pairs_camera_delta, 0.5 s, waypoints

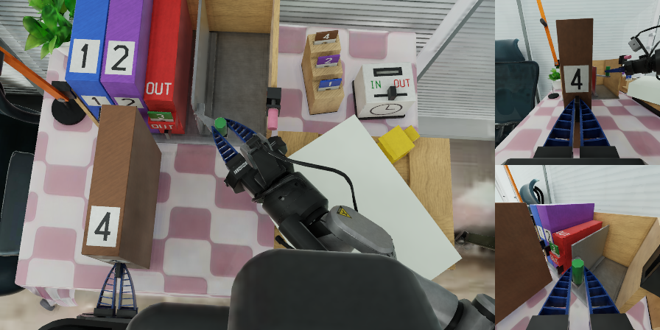R -45 -65 974, -63 -67 39, 76 -62 16, 20. L -221 184 941, 6 -99 12, 100 6 -1, 8. Camera 1106, 0 -25 -97

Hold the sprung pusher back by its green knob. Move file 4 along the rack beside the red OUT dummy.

R: position x=+87 y=+2 z=-1 rotation rx=+0.0 ry=+0.2 rz=+0.5 grip=-13 | L: position x=+96 y=+0 z=+0 rotation rx=-0.2 ry=+0.8 rz=+3.2 grip=-8
